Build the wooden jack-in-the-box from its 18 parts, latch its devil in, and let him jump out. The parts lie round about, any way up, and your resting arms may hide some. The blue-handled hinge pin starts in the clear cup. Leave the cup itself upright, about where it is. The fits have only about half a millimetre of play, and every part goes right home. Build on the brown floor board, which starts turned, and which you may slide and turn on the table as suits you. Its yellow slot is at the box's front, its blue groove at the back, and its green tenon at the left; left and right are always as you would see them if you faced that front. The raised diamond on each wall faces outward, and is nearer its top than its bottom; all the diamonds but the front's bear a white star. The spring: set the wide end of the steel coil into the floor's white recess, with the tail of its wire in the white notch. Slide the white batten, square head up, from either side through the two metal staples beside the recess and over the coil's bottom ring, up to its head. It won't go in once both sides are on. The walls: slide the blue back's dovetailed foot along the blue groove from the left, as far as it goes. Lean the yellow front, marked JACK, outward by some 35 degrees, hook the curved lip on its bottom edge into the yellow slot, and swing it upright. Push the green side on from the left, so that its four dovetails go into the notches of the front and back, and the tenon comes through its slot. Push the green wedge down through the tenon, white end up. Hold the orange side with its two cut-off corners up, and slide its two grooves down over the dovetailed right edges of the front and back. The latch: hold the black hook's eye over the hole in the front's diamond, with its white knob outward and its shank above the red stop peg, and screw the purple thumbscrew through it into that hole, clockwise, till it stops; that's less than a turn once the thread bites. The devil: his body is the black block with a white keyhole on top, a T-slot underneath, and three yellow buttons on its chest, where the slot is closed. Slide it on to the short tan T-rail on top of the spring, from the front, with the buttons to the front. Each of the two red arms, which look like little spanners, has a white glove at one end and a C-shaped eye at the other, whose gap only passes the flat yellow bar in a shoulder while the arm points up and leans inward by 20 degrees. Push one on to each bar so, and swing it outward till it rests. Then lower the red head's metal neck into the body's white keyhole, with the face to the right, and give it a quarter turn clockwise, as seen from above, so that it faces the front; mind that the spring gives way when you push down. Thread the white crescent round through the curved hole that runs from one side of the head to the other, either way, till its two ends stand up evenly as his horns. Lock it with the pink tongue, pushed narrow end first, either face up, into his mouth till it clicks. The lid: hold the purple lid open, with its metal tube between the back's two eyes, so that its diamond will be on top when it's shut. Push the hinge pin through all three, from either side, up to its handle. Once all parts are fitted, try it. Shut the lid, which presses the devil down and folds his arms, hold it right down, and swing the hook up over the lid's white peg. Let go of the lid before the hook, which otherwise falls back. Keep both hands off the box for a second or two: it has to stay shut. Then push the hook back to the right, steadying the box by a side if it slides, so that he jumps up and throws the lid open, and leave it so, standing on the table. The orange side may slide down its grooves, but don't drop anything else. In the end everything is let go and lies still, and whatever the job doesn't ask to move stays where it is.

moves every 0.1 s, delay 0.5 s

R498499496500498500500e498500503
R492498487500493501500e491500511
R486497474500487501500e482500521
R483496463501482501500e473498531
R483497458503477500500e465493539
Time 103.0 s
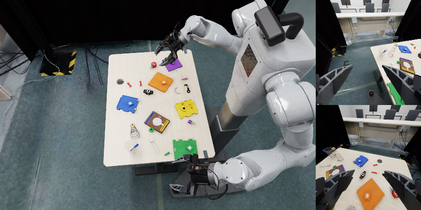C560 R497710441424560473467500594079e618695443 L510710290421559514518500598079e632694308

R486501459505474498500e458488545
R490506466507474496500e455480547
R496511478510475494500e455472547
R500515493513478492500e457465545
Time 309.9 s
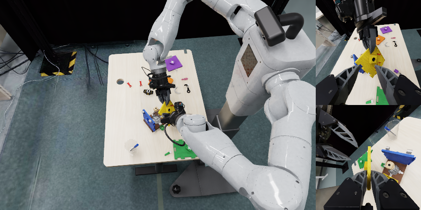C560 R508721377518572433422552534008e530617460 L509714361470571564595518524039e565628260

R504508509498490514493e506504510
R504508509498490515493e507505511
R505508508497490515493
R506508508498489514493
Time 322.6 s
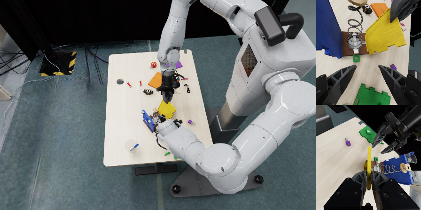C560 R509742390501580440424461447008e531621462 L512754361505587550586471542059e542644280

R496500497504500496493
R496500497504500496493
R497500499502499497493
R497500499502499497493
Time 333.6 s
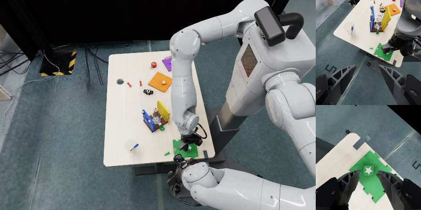C560 R538762334519597483433500425047e523642399 L517717297482591538585495552060e596621253

R502505499
R501503499
R502501500500500500460
R501501501500500500460
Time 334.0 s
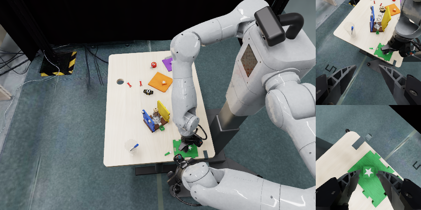C560 R539764334519597483434500425047e524644399 L517717297482591538585495552060e596621253

R501501501500500500467
R501500501500500500471
R501500501500500500471
R500500501500500500471
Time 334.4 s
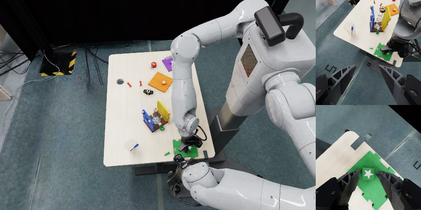C560 R539765333519597483433500426041e524647400 L517717297482591538585495552060e596621253

hold
hold
hold
hold
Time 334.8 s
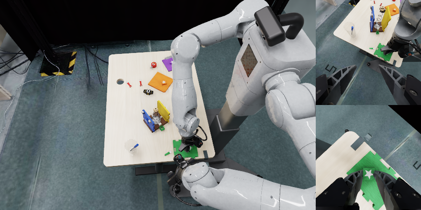C560 R539765333519597482433499426030e524647400 L517717297482591538585495552060e596621253

R500493500 L500500500500500500464
R500485500 L500500500500500500464
R498472502 L500500500500500500477
R497465504 L500500500500500500495
R496474503
R495476507
R494471513
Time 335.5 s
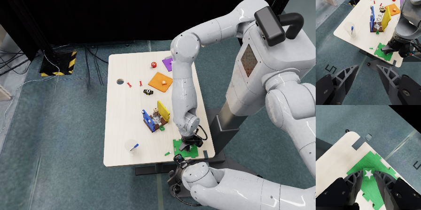C560 R539764334519597483433500425030e524645400 L517717297482591538585495552038e596621253

R491466515
R491466515
R492466516
R492466515
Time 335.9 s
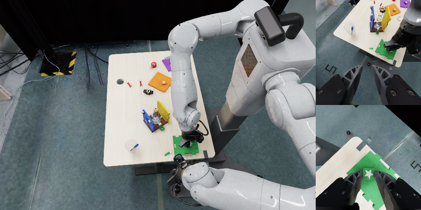C560 R539754336519597483433500425030e521637404 L517717297482591538585495552024e596621253

R491467515
R492470513
R494475510
R496479508
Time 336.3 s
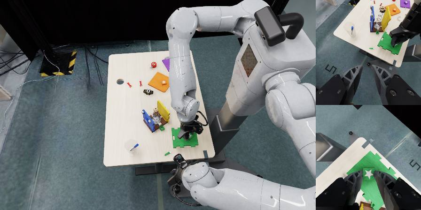C560 R536741343519597483433500425030e520627412 L517717297482591538585495552024e596621253

R497485505
R497488504
R498489503
R498490503
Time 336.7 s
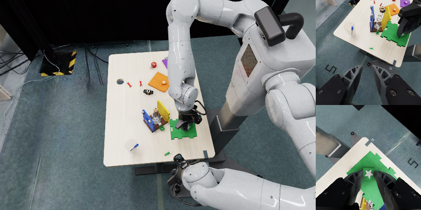C560 R533730349519597483433500426030e520617420 L517717297482591538585495552024e596621253

R499492502
R499493501
R499494500
R499494500
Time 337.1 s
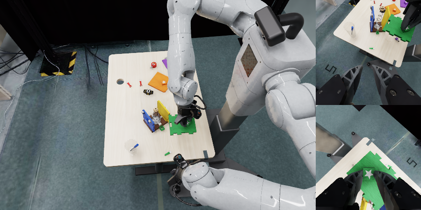C560 R532724352519597483433500426030e521613424 L517717297482591538585495552024e596621253

R500494501
R500494501
R500496500
R500497499
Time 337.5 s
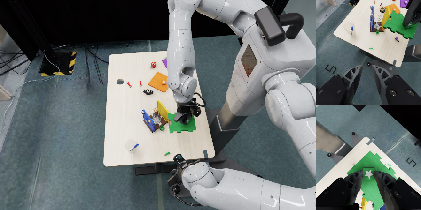C560 R531722353519597483433500426030e522611426 L517717297482591538585495552024e596621253

R501498499
R501498498
R500499498
R500499498
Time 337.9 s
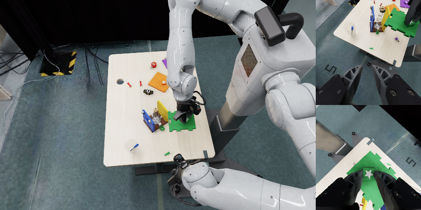C560 R531720354519597483433500426030e522610427 L517717297482591538585495552024e596621253

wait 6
R500501498498500500490e499502503
R500504494494501501490e498510510
R499508488488502501490e496521521
R499511484482503500490e496533531
R499512482477505500490e499542539
R498510483474508501490e505549546
R497507487473511502490e513554551
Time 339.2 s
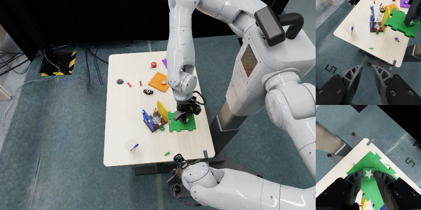C560 R531720353518596480433497426030e522611429 L517717297482591538585495552024e596621253

R496503494472514502490e523555554
R495499503471517503490e534552556
R493495516473519504490e543545555
R495493529476520505490e551536553
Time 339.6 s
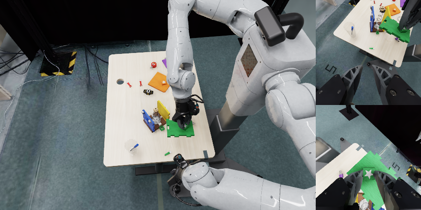C560 R528723345513587453430474433030e522624442 L517717297482591538585495552024e596621253

R496490539479521506490e556525549
R501489547483520506490e558514543
R504486550486518506490e556504537
R508486549489515506490e551495530
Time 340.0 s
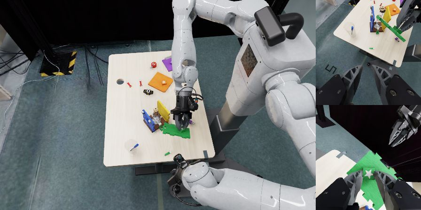C560 R524722343494560420424446465030e532643462 L517717297482591538585495552024e596621253

R510486544492513505490e543490523
R511488537494510504490e534488517
R510489527496507503490e525489511
R507494517498504502490e514492506
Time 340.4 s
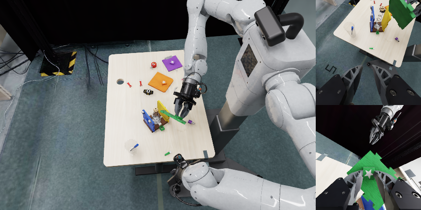C560 R521716358465532412427432505030e553652481 L517717297482591538585495552024e596621253

R504497507e506497503
R502500502
hold
hold
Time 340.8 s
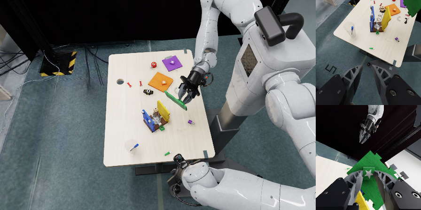C560 R525709374448518416435428524030e569649490 L517717297482591538585495552024e596621253

hold
L500501502500501501500e500499500
L500504507501502502500e498500500
L502508514502504503500e496501500
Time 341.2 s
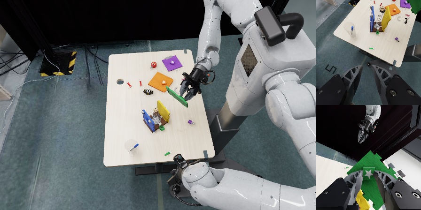C560 R526708377446516417437427527030e572648491 L517717297482591538585495552024e596621253

L503512522504505504500e494502500
L504514529506506506500e493503500
L507515537508506507500e491504500
L509514544510506507500e490505500
L512511550513505507500e489507500
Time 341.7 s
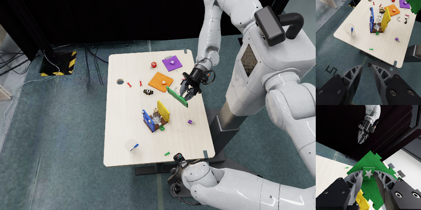C560 R526708377446516417437427527030e572648491 L516718299480590539586497550024e596621253

L515507553515503507500e490508500
L518502555518500507500e490510500
L519496555520498506500e490511500
L520490552521496504500e491513500
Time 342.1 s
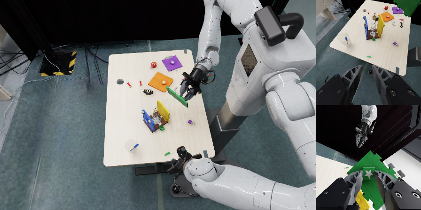C560 R526708377446516417437427527030e572648491 L517722311474583549590502543024e593622252

L520485548521494503500e492514500
L518482542521491501500e493515501
L517480534522489499500e494515501
L514479526521488498500e496515501
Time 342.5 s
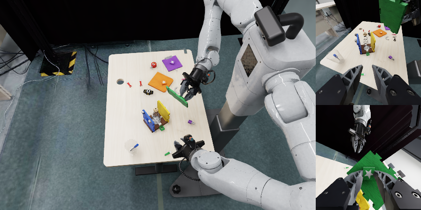C560 R526708377446516417437427527030e572648491 L521723333466565568591504542024e589626252

L511481518518487497500e498514501
L509483513516488496500e499513501
L508486508514489495500e499511501
L506490504512490495500e499509501
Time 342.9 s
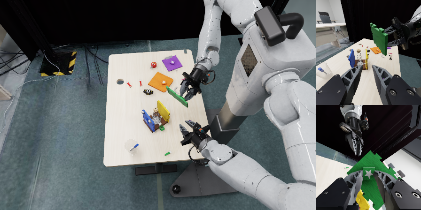C560 R526708377446516417437427527030e572648491 L527716350454540579585494552024e586631253

L504493502509492497500e499507501
L503496501505496498500e500505500
L502498502e500501500
hold
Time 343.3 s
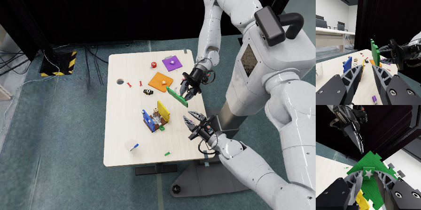C560 R526708377446516417437427527030e572648491 L530708357440521577574477564024e585637253

hold
hold
hold
hold
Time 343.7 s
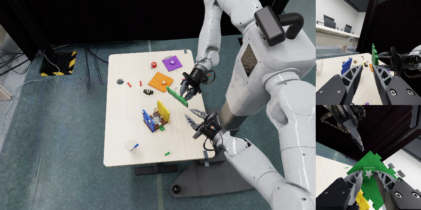C560 R526708377446516417437427527030e572648491 L531705357434516573567468567024e585639253

hold
R497501495
R494502491
R494502490
R496501494
R497502495
R496502495
R496502494
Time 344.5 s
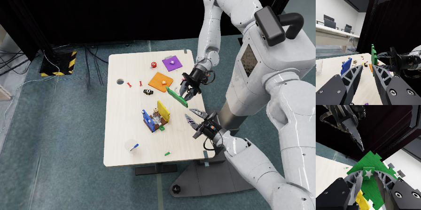C560 R525708376446516417437427527030e571648491 L531705357434516573567467567024e585639253

R496501495
R496502496
R496502496
R497502496
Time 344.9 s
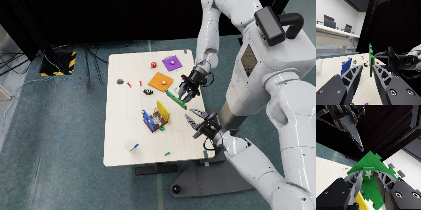C560 R524709373446516417437427527030e569650489 L531705357434516573567467567024e585639253

R498501497
hold
hold
hold
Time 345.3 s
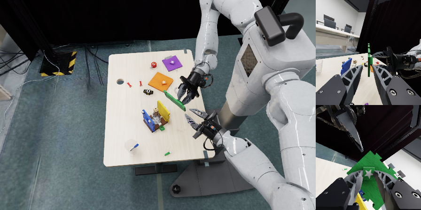C560 R523709372446516417437427527030e567652488 L531705357434516573567467567024e585639253

hold
hold
hold
hold
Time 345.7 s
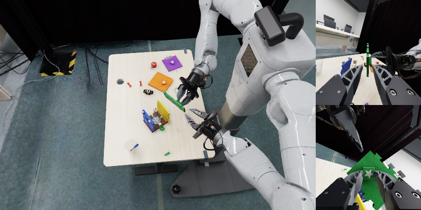C560 R522709371446516417437427527030e567653488 L531705357434516573567467567024e584639253

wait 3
L497501504
L493502508
L490503510
L490503510
L492503509499499500500
L495502506e496506502
L497501505e500506501
L496500504
L496501504
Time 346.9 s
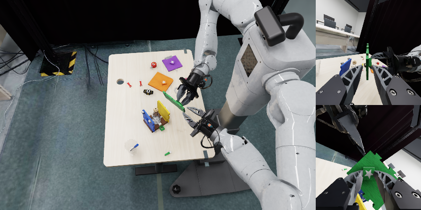C560 R522709371446516417437427527030e567653488 L528706360434516573566467567024e579641255

L496502504
L497502502
L497501502
L497501503
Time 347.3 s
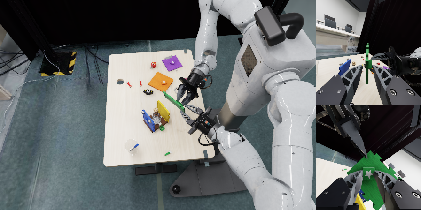C560 R522709371446516417437427527030e567653488 L526706363433516573566467568024e576643256

L497501503e502505500
L498502501500500500476e504504499
L499501498500500500476
L500501498500500500489
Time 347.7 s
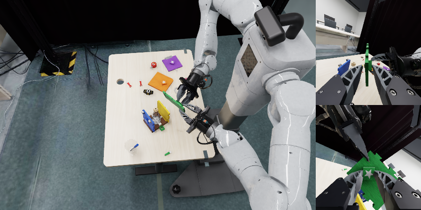C560 R522709371446516417437427527030e567653488 L525706365433516573566467568024e573644257

L500500500500500500493
L500500500500500500493
L500500500500500500493
hold
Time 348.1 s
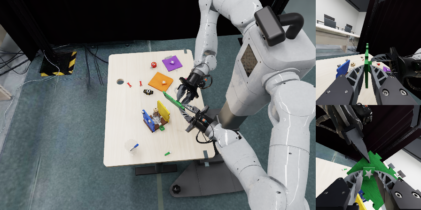C560 R522710371446516417437427527030e567653488 L524707366433516573566467568010e573645257

hold
hold
hold
R500500500500500500514
R500500500500500500510
R500500500500500500508
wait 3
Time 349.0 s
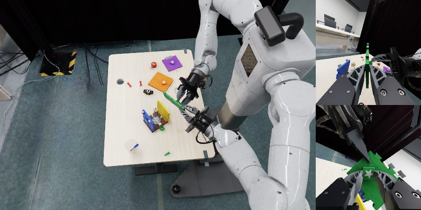C560 R522710371446516417437427527030e567653488 L524707365433516573566467568008e574645257

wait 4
R502499503 L497499493498501501493
R504499506 L494499486495501502493
R508498510 L487498475491500503493
R511498514 L484496469489500503493
R510499513 L483495471491500503493
R506501512502500500500 L484494471490500503493
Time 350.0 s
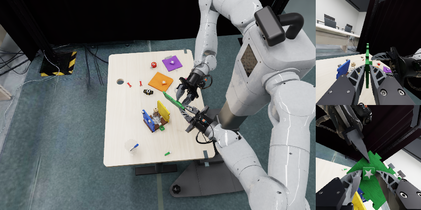C560 R522709371446516417437427527039e567652488 L524707365434517573566467568008e575644257

R504501512503498501500 L483496468487501504493
R503501511503498501500 L483494471489501504493
R493504508507496503461 L484495478487501505493
R485507505511493504461 L487496481483503505493
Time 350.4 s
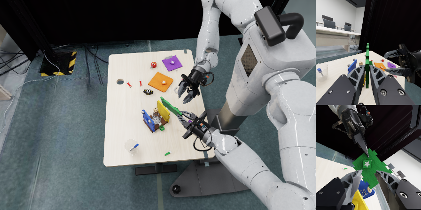C560 R524708375446516417437427527039e570649490 L520707356434524572568478570008e585639253

R474507504513491507476 L490496489483504505493
R470507503513490509500 L491495495483504506493
R469507502512489509500 L494497499483505505493
R470508501512488509500 L495496499483506504493
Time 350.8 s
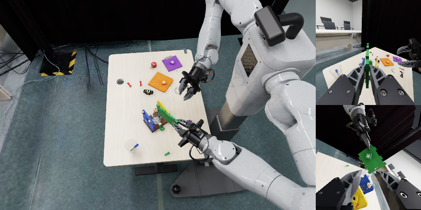C560 R525709379448520417437425521032e573645492 L514706345435533568570493571008e598636252

R469508501512487509500 L494497499483506504493
R469508500511487509500 L494496500484507504493
R468508500510486509500 L495497499483508504493
R470509500510485508500 L494497499483508503493
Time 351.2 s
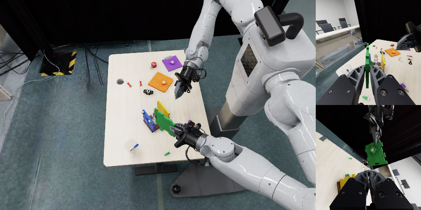C560 R517713381458531415443418498000e571644492 L511706341437546562574515565008e602636252

R469509501509485508500 L494497500484508503493
R469509501508485509500 L494497499484508503493
R468510501507485509500 L495498499484509502493
R469510500507484508500 L494497499483510502493
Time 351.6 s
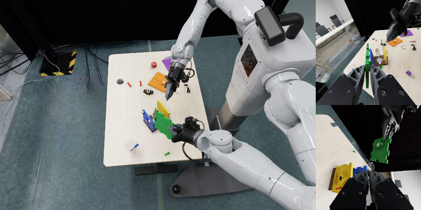C560 R506718381470542414455415474000e564645489 L510706340440558555579533552008e599635252

R469509500506484507500 L494497499484510502493
R469509500504483507500 L493497498484509502493
R471510499503485507500 L493498497484510501493
R474511498503487506500 L493498498484511501493
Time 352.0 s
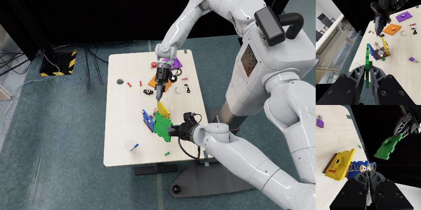C560 R495722382485550415473415455000e554648483 L508707339444569546583545532008e592633252

R484511492502491503500 L493497497485510501493
R490511488501495502500 L494498498485510500493
R498511486e487498483 L493499497485511499493
R502512487e490497487 L493499497485512499493
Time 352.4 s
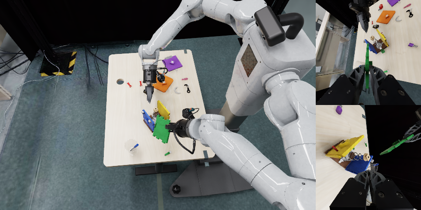C560 R483726382500556417495417445000e543651473 L507707338449578536585551508008e583629253

R503509491 L493498497485511499493
R502506493 L494498497485511498493
R501504497 L493498497486512498493
R502503499 L493499497486512498493
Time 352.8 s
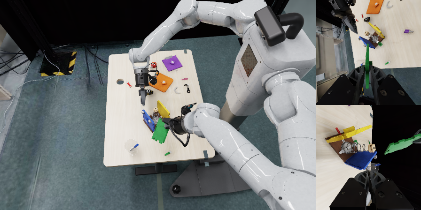C560 R477730379506557418505418443000e535653464 L506707338455586526585550484008e573622257

R501502500e496493497 L494500497486512497493
R501502500e495492496 L494501499486512496493
R501502501 L497510505488511497493
L500519512489510497493
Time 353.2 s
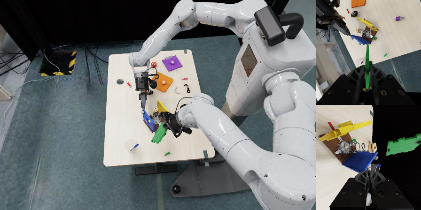C560 R477733376507558418506418443000e533653461 L504707337462591514582541459008e563613264

L507528516492508496493
L507530518494506497493
L508530519495505497493
Re496493497 L508530521495505498493
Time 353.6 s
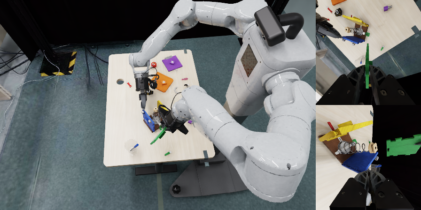C560 R477733375507558418506418443000e532651460 L503708337468595502574526439008e554606274

Re495492496 L508530521495505498493
L509531521495506497493
L504519513497504498493
L503517511498503499493
